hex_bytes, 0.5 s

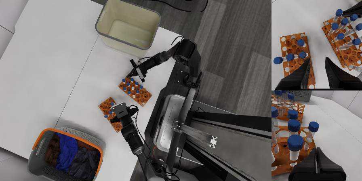R -34 962 216, -83 40 -38, -51 -28 81, 0. L -65 871 -2, -21 87 45, 91 1 42, 31. Camera 1033, 1 99 12, 100 -1 0

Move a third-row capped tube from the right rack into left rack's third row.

7F67F97FE800800800FFF936AB28E76A47F9A69B31
